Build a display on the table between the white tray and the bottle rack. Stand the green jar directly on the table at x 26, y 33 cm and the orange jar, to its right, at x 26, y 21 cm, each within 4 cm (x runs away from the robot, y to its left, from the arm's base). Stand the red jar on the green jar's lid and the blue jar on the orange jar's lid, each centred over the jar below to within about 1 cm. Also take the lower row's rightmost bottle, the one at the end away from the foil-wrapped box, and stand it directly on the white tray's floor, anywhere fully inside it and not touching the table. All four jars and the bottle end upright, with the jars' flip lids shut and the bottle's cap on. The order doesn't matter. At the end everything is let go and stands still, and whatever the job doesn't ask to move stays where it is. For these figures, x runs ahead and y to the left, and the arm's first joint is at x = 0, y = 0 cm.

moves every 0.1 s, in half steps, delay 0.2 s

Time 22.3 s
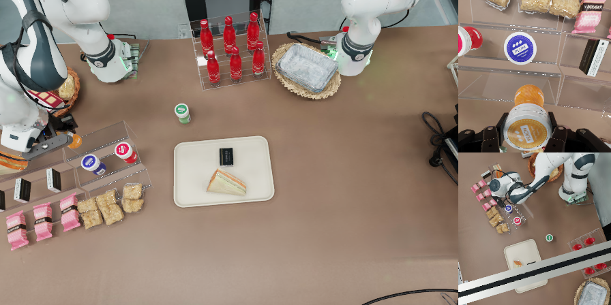C567 R357702353487596523412500452055e357591448

hold
hold
hold
hold
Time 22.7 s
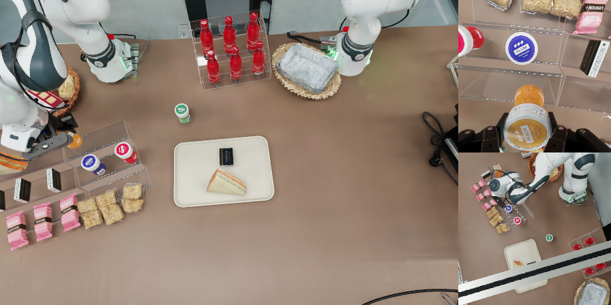C567 R357702353487596523412500452055e357591448

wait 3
R520500516
R539496534
R558492552
R568486568
R572482577
R551484564495504503490
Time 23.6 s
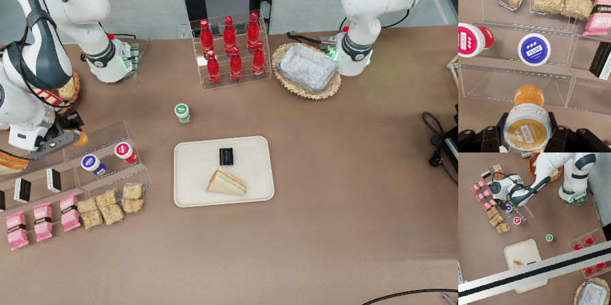C567 R364702356489596525413502450055e358590450

R547484565495504503490
R548486569495504503490
R558486576497506503490
R547488565495506505490
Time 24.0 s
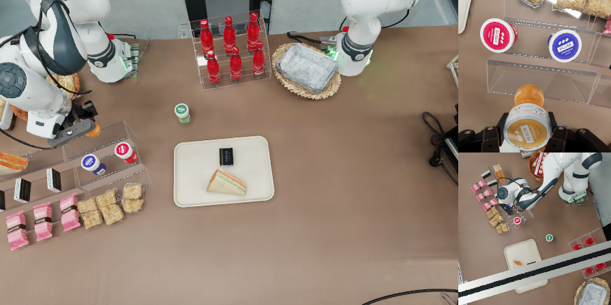C567 R374700364489596525414503450055e359590457

R547488565495506505490
R550490568495506503490
R557490573495506503490
R542492562495504503490
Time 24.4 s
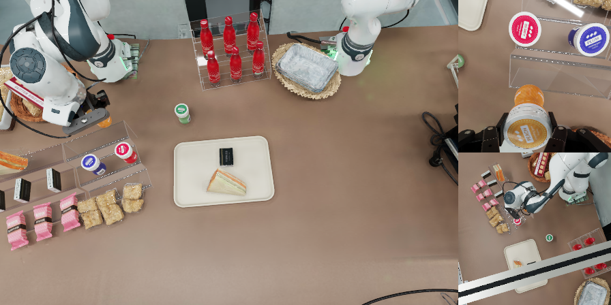C567 R383699372489596525414503450055e359590463

R542500562495504505490
R545510565495506505490
R554518571495506505490
R541516558495506505490
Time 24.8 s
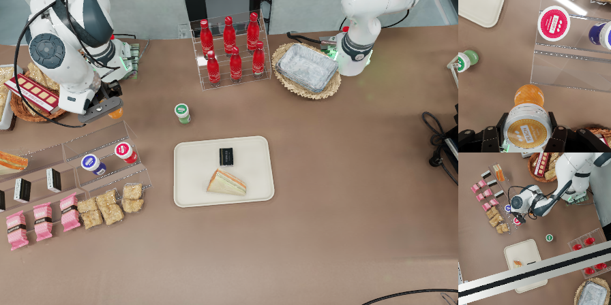C567 R392698380489596525414503449055e359590468

R538530553493506504490
R534544547493506504490
R541558548492506502490
R530550538492506502490
